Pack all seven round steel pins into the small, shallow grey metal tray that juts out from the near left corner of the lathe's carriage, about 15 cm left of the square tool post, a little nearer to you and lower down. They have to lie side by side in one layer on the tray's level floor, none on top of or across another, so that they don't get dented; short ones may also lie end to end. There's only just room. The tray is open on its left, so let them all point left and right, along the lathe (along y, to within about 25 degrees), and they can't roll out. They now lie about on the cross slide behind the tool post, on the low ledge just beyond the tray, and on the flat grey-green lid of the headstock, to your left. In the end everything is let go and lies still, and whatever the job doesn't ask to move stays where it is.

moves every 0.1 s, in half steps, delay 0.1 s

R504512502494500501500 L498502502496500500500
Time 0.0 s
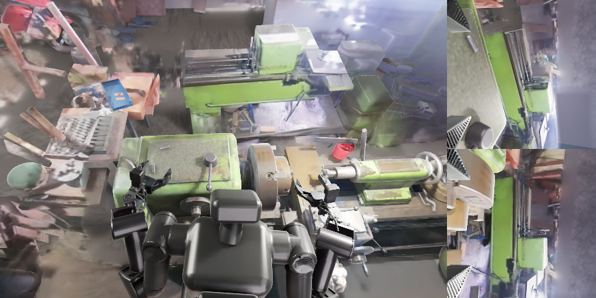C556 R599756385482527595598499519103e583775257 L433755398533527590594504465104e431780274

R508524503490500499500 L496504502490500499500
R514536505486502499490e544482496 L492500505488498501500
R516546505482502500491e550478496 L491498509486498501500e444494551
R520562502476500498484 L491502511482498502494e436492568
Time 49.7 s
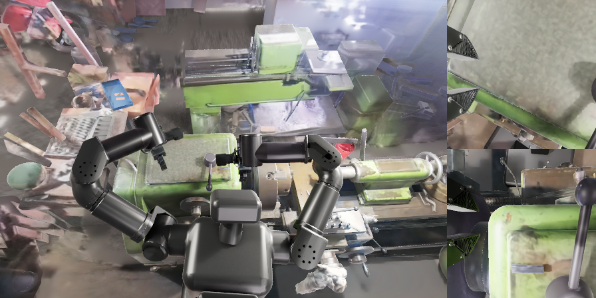C556 R525777391501600505493495600030e589685358 L431765398500600499548499412039e398670334

R450496548496500500500
R450502548496500500500
R454508544
R461514535496502500500
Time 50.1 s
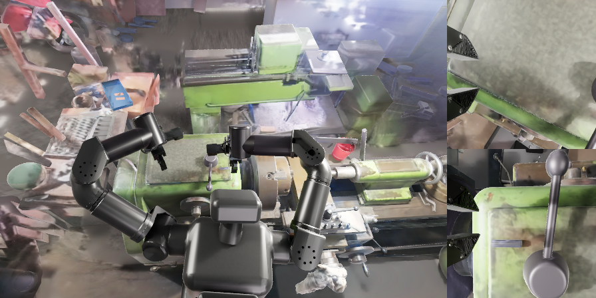C556 R515775401500600503493497600030e577684360 L431765398500600499548499412039e398670334

R470516525
R478516520
R483516515e485528511
R487516511e491530511
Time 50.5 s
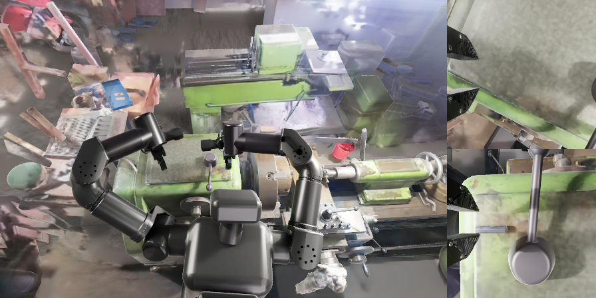C556 R509777407501600502493499600030e570686362 L431765398500600499548499412039e398670334

R486516503496500502500
R490510503
R492510505
R494514504
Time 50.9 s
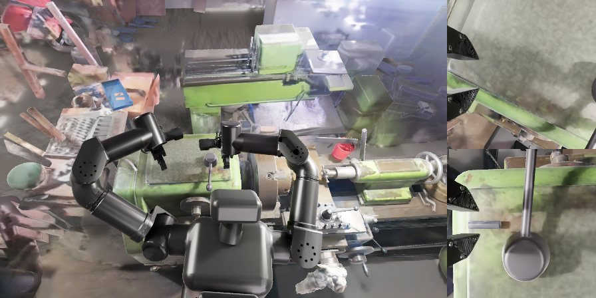C556 R507779408500600501493499600030e568690364 L431765398500600499548499412039e398670334

R494516504
R494516504
R498510502e499520506
R500506500e502516504
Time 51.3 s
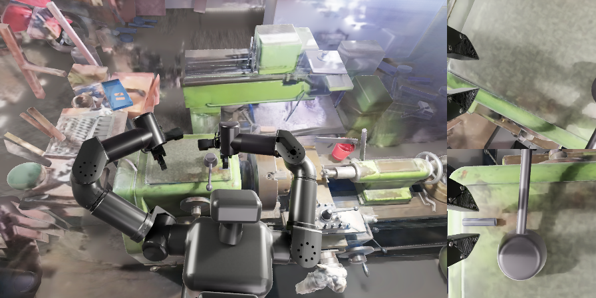C556 R506781409500600501493499600030e566691364 L431765398500600499548499412039e398670334

R499506494
R502504496
R502502498
hold
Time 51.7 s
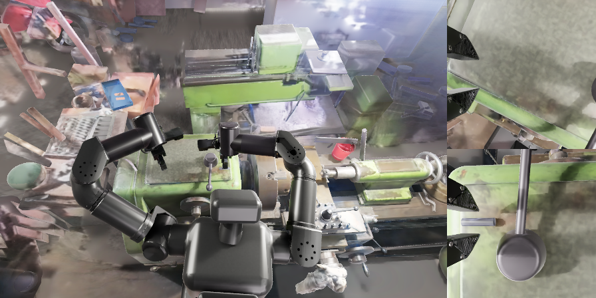C556 R505781409500600500493500600030e567693365 L431765398500600499548499412039e398670334

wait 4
R500514500
R500524500
R500524498
R500520500498498500493
R500516502500498500493
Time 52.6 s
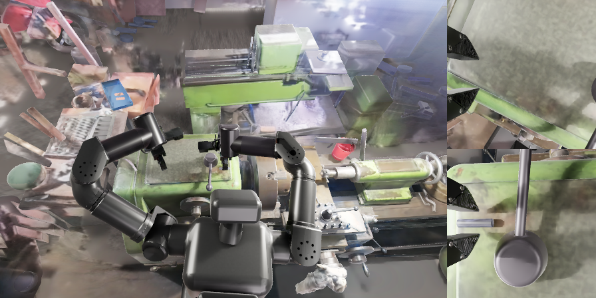C556 R505785409500600500493500600029e567695365 L431765398500600499548499412039e398670334

R500516500500500500494e502524504
R500514500e502526504
R497514494
R498512496
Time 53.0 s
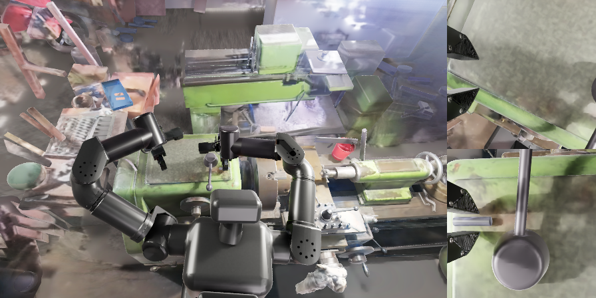C556 R506788409500600500493500600023e567699366 L431765398500600499548499412039e398670334

R500508500
R500506500
R500504502500500500477
R500502502500500500477
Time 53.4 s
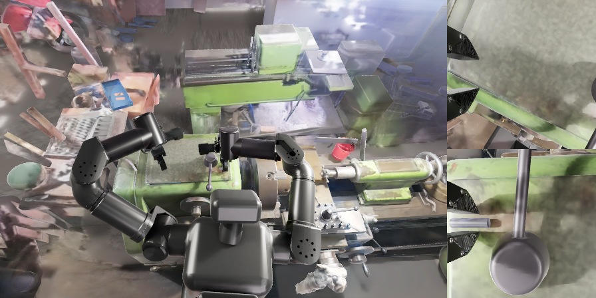C556 R506789409500600500493500600019e567700366 L431765398500600499548499412039e398670334

R500502502500500500485
R498502502500500500488e500512502
R498500502500500500488e500512502
R500502496498500500488
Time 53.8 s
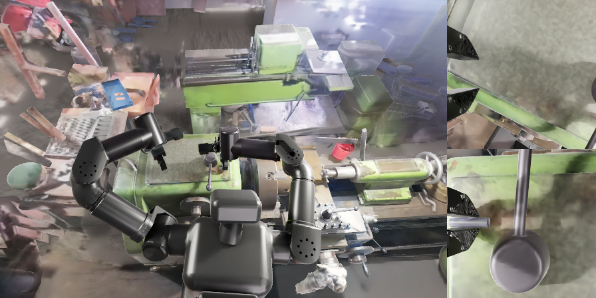C556 R505790409500600500493500600013e567701366 L431765398500600499548499412039e398670334

hold
hold
R504480498
R508460497
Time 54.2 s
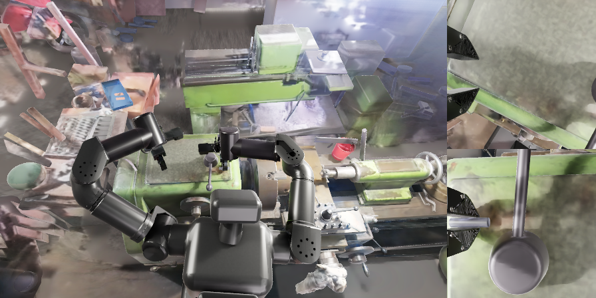C556 R506789409500600499493501600013e568701366 L431765398500600499548499412039e398670334

R521452492
R535458483
R548468474504500502490
R554474469
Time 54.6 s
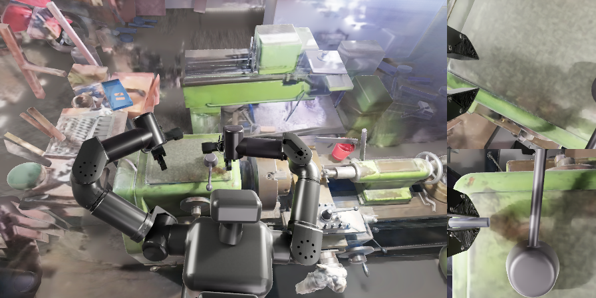C556 R511783405500600498493502600013e574697365 L431765398500600499548499412039e398670334

R555482465504498502490
R555488465
R557494465506500499490
R557498465506500499490
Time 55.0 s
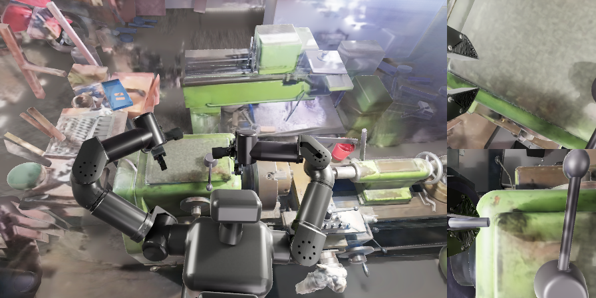C556 R523781397499600500493500600013e588695361 L431765398500600499548499412039e398670334

R553502461
R553508461504500502490
R553512461506500501490
R553516459e555500467
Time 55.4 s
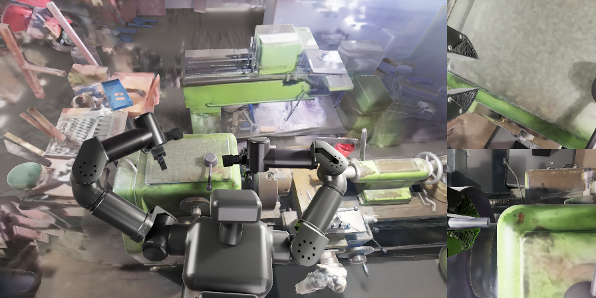C556 R534782389499600503493497600013e600696356 L431765398500600499548499412039e398670334

R551520460504498500490e551496466
R553518465506498499490
R551522462
R549526462506500499490
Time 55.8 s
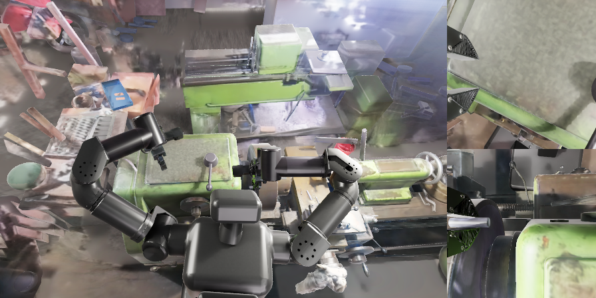C556 R545787380499600505492495600013e611697349 L431765398500600499548499412039e398670334

R547530462
R547534458504500500490e542506456
R547536462e540504454
R547532464
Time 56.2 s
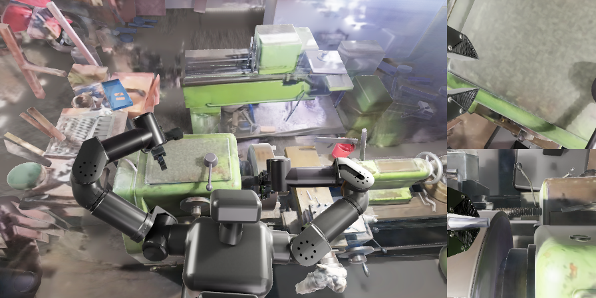C556 R555794372499600508493492599013e620700341 L431765398500600499548499412039e398670334

R545534466504500500490
R543538464506500501490
R543540462
R543542462502500500490
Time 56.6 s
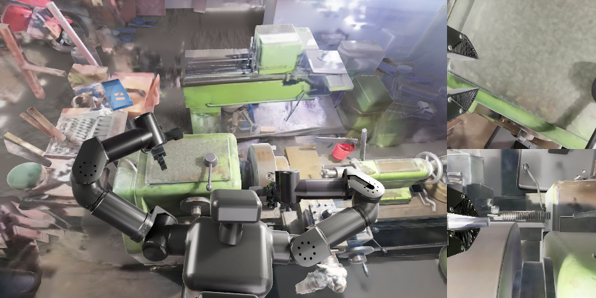C556 R564802365499599511493489599013e628703331 L431765398500600499548499412039e398670334

R541542464504500500490
R541544462
R541546460502500500490e523510446
R541546460
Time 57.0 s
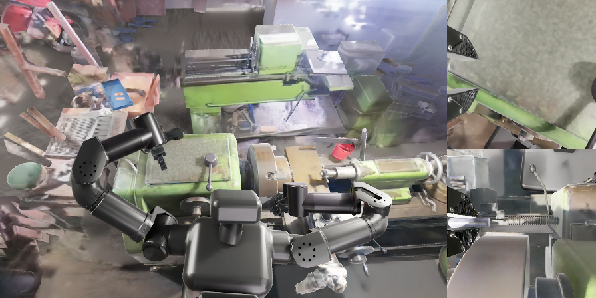C556 R572811358499599513492487599013e634707319 L431765398500600499548499412039e398670334

R539544467504502500490
R541546466
R539548463502500500490
R541550466
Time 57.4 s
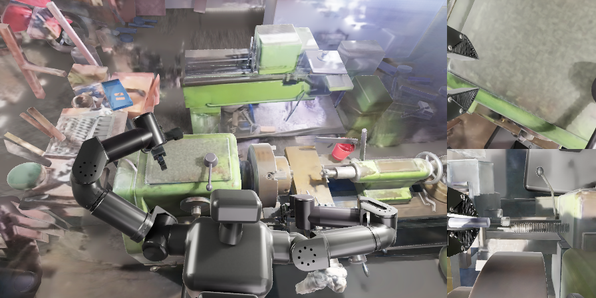C556 R580820351499599515492485599013e638711307 L431765398500600499548499412039e398670334

R539550467502502500490e508552409
R540552473502504496490e502564402
R520532476500504504490
R526532478
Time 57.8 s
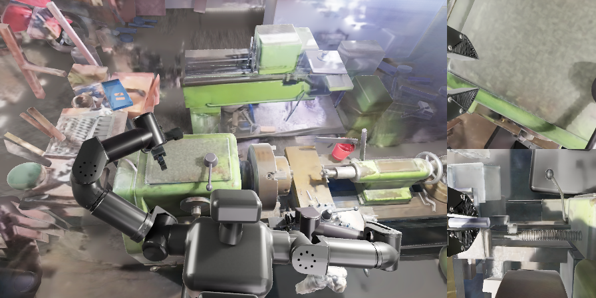C556 R587830345500599517492483598013e639719290 L431765398500600499548499412039e398670334

R544546470
R547554468502502498490e498490474
R546552472e501484492
R545552468
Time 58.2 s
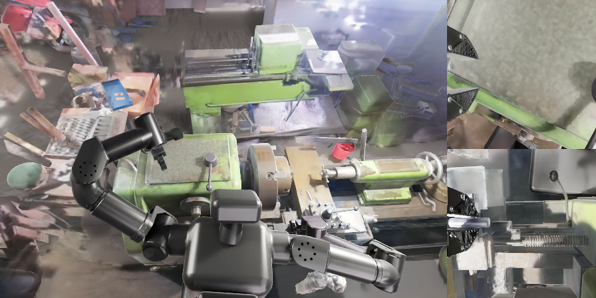C556 R593839340498598518494482598013e637723277 L431765398500600499548499412039e398670334

R546552470502500498490
R546552474
R546554472e509486533
R546554476e513482555
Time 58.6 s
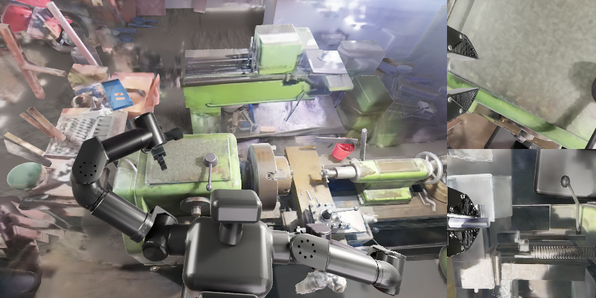C556 R601849334498598519495481598013e637722277 L431765398500600499548499412039e398670334

R546552478502496498490
R542550476
R539542483e504494566
R530530497
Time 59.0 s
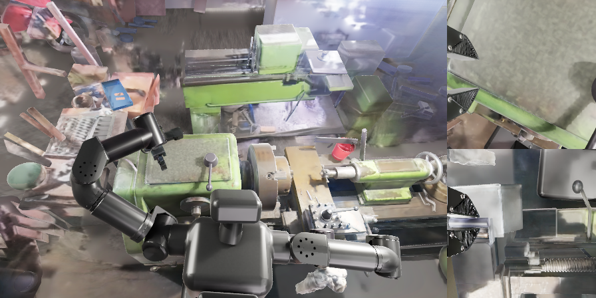C556 R610860329498598520495480598013e639721288 L431765398500600499548499412039e398670334

R519528488
R517524489e498508522
R516518499e499508512
R512516497
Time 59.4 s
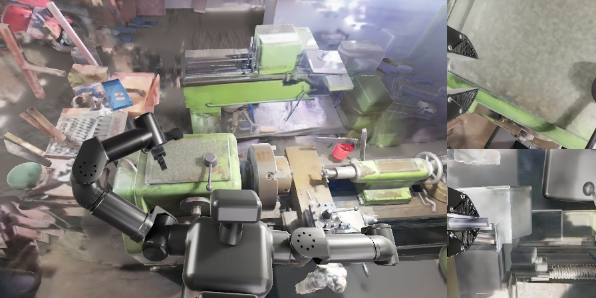C556 R614865328499598520494480598013e639721296 L431765398500600499548499412039e398670334

R506512499
R504510504
R504510506
R504512504
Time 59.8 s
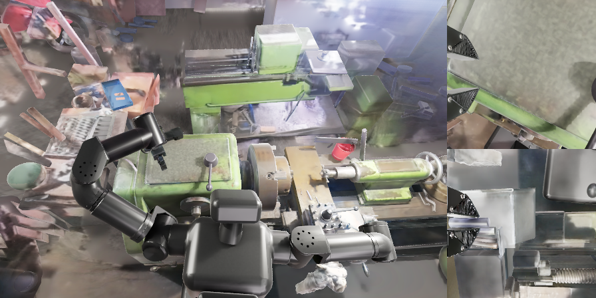C556 R615867327499598520494480598013e638722299 L431765398500600499548499412039e398670334

R504512504
R500508504
R499502506
R499500506
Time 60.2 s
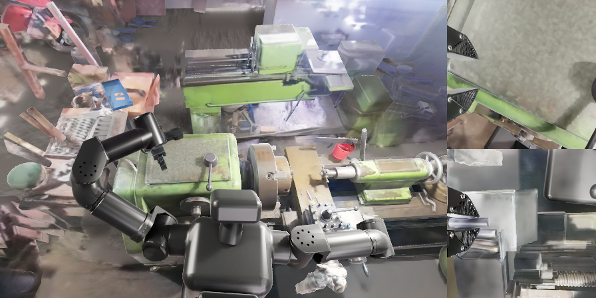C556 R616869326499598520494480598013e638723301 L431765398500600499548499412039e398670334

R499500508
R499500508
R499498508
R500498504
hold
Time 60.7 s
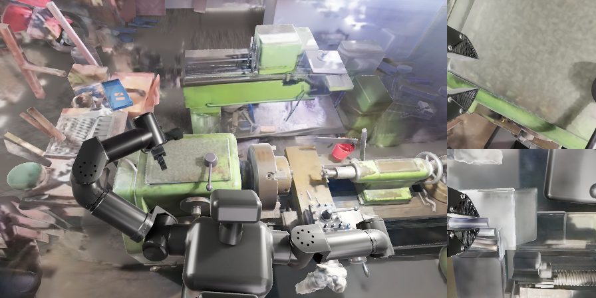C556 R616869327499598520493480598013e638724302 L431765398500600499548499412039e398670334

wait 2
R500514502
R502528502
R500522500
R499520494
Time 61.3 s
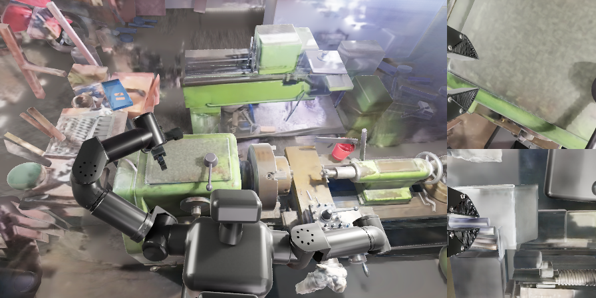C556 R616872328499598521494479598013e637725305 L431765398500600499548499412039e398670334

R500522496
R500520498
R500516496
R500512496
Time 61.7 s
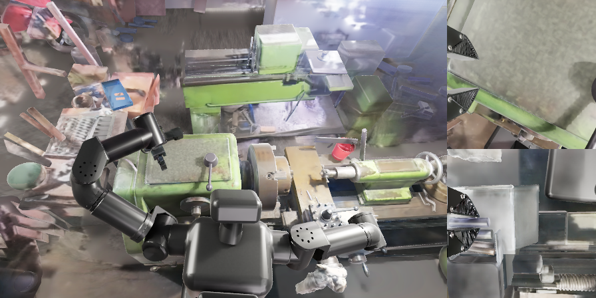C556 R617876328499598520494480598013e635728309 L431765398500600499548499412039e398670334

R498510498
R498508498
R498506504500500500514
R499502506500500500505
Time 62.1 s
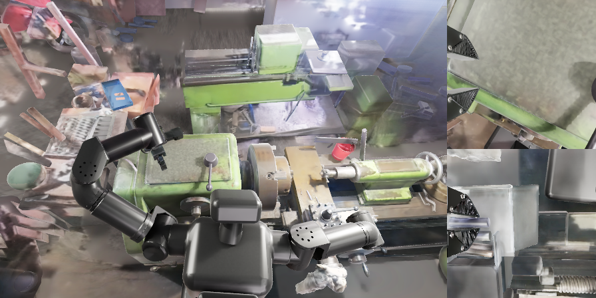C556 R616877327499598520494480598013e635730311 L431765398500600499548499412039e398670334

R499500510
R499502510
R499500510
R499500506
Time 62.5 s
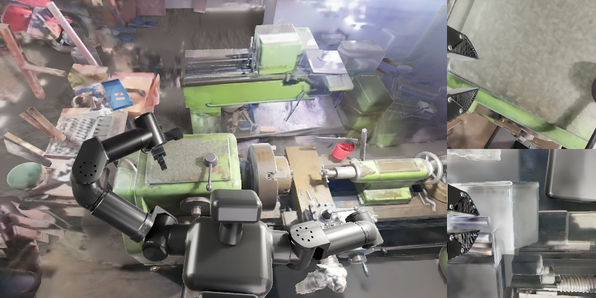C556 R616878329499598520494480598018e634730311 L431765398500600499548499412039e398670334

hold
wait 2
R500480502
R500460502
R491444515502506498500
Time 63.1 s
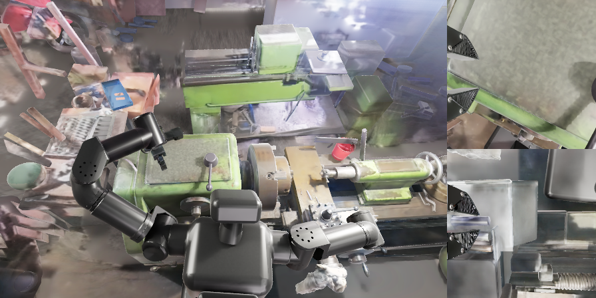C556 R616875329499598520493480598018e635728309 L431765398500600499548499412039e398670334

R479436532504512498500
R461430558506518501512
R458428570506522501512
R459426584506524503510
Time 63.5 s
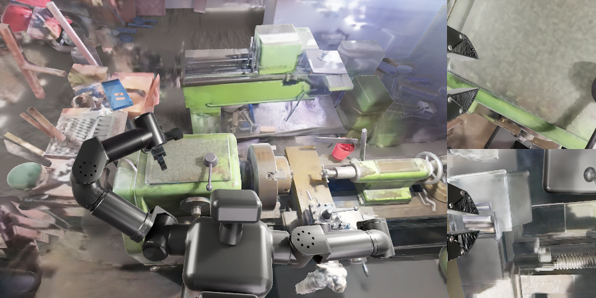C556 R612863335502598521502479598023e638722301 L431765398500600499548499412039e398670334

R463426587506526503500
R474424593506528505500
R478422594507528507500e502492496
R496426595507530507500
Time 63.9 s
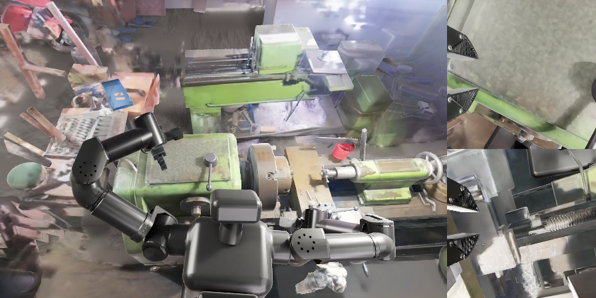C556 R605849351503597522522478595030e638719300 L431765398500600499548499412039e398670334

R503432586503532510500
R517444579501532510500
R525448584503530510500
R532460574501528508500
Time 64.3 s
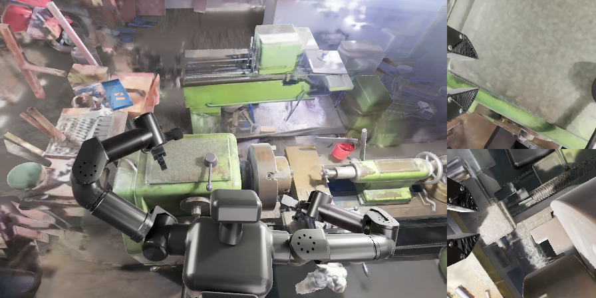C556 R606837367501598522545480587030e638717302 L431765398500600499548499412039e398670334

R538466567501528508500
R541476563499528508500
R545484560497528508500
R547492558497530508500
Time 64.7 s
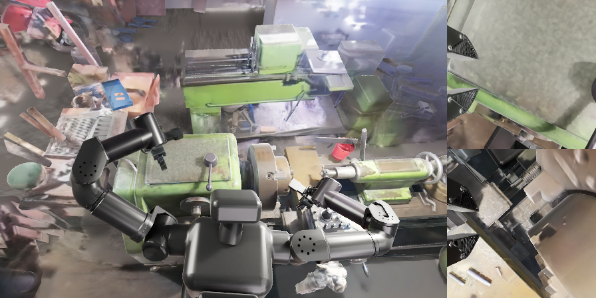C556 R613831379498598520563486576030e638715307 L431765398500600499548499412039e398670334

R551498556497530508500
R554510550495530506500
R554520544492530505500e484520544
R551530538492530505500e482526546
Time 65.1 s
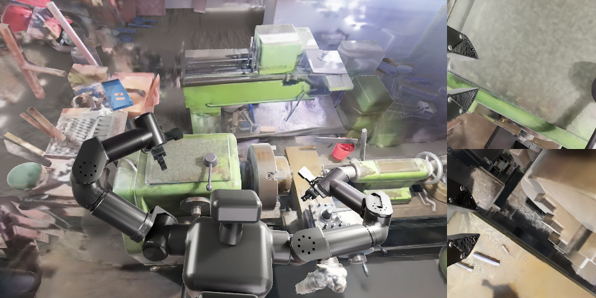C556 R623831390496598517579492561030e635715315 L431765398500600499548499412039e398670334

R547538530493530507500
R549544528490528503500
R547546530492526501500
R538548525494522501500
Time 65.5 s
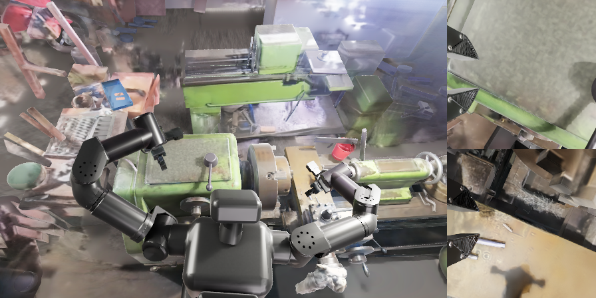C556 R632838397496599513590498544030e631720325 L431765398500600499548499412039e398670334

R533544515494520501500
R523536510494514501500
R517530509496510500500
R512528505498508498500
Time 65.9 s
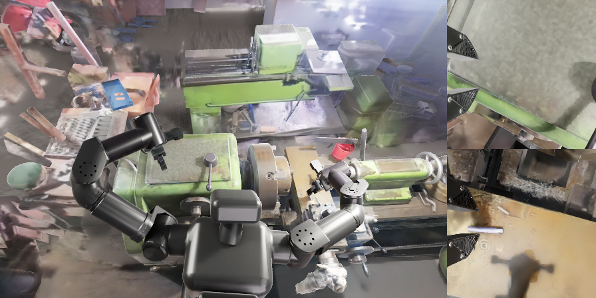C556 R638845401496599510595500533030e624726334 L431765398500600499548499412039e398670334

R510524503498508498500
R508520503498506500500
R506514501
R504514500
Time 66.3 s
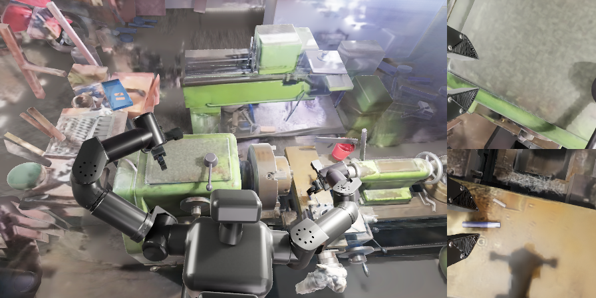C556 R640849403497600509596500528030e621730338 L431765398500600499548499412039e398670334

R502514500498502500500
R502516500
R504516500498504498500
R502512498
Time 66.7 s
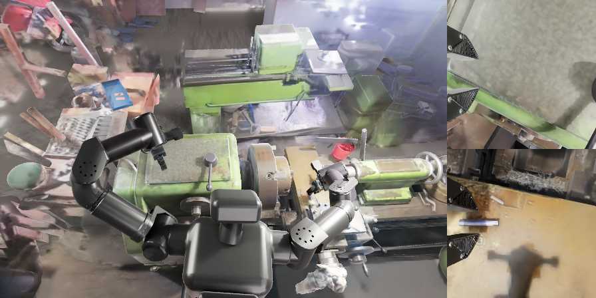C556 R640851403497600509596500527030e618732339 L431765398500600499548499412039e398670334

R500506496
R502502496
R502502496
R502502496
R502502496
R502502496
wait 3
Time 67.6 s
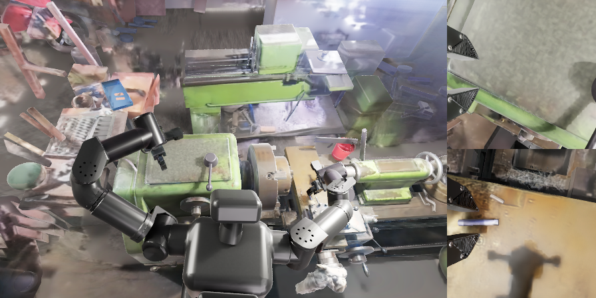C556 R640852403498600508597500526030e617733340 L431765398500600499548499412039e398670334

hold
R500512500
R500522502500498500500
R496522502
R498520502500498500491
R500516502500500500491
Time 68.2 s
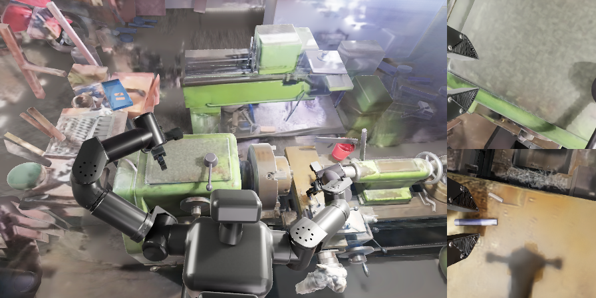C556 R640856403498600508596500526029e615736341 L431765398500600499548499412039e398670334

R498516500500500500493
R498514502
R496512502
R498512504
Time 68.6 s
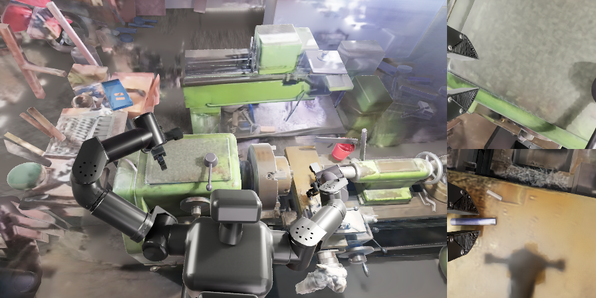C556 R641858403498600508597500526022e612739342 L431765398500600499548499412039e398670334

R498508502
R498506502
R498504502502498500479
R498502502502498500479
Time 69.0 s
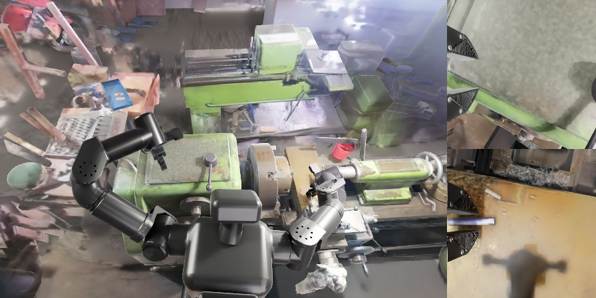C556 R640860403498600508596500526018e611740343 L431765398500600499548499412039e398670334

R498500502500500500487
R500500502500500500490
R498500502500500500490
R500500500500500500490
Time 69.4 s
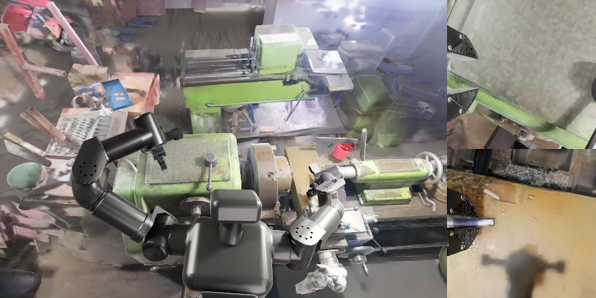C556 R640860404498600509596500526011e611740342 L431765398500600499548499412039e398670334

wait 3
R498480498
R498460496500498502490
R486438495504492502490
R471428492508486499490
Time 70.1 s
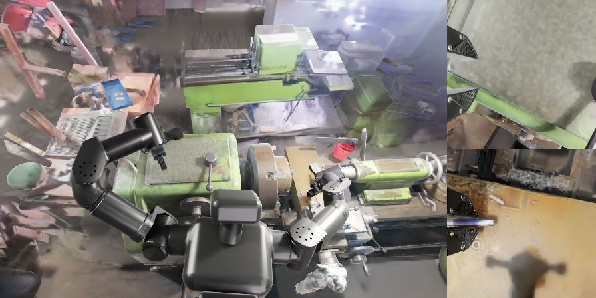C556 R639856402497600508596500528011e617735339 L431765398500600499548499412039e398670334

R448420480510478501490
R436416473514474501490
R433428466514472499490
R434438461512472499490
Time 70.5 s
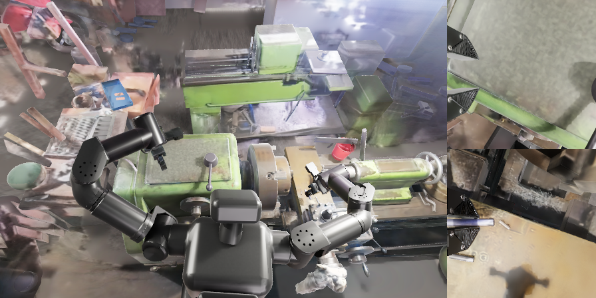C556 R630841397497599515591497542011e630722326 L431765398500600499548499412039e398670334

R440454459510472497490
R448464460510474495490e523492438
R450474454508474495490e517498442
R452482450506474496490
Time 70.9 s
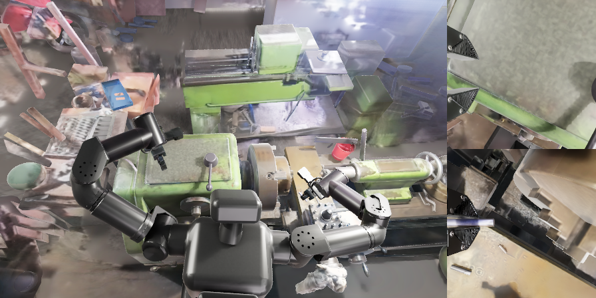C556 R619833389496598521580490559011e636718312 L431765398500600499548499412039e398670334

R455492444505474494490
R459496441505474494490
R462506435503472494490
R466512433503472492490
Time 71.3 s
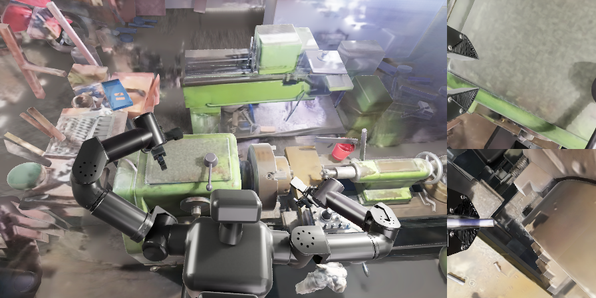C556 R610831378497597525566483573011e638717303 L431765398500600499548499412039e398670334

R470518430501474492490
R474522430499474494490
R480528431497476494490
R484534429497476494490
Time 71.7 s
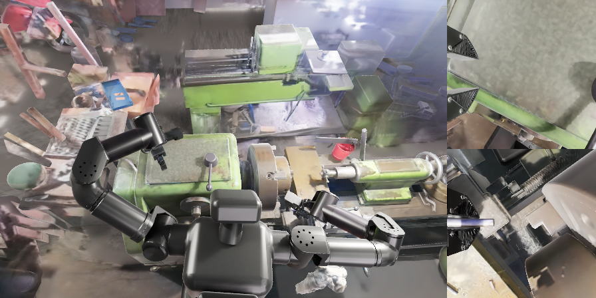C556 R606834366498596527550478584011e639717295 L431765398500600499548499412039e398670334

R488536431497476494490
R494540426494478497490
R498542430494478497490
R504544433494478495490
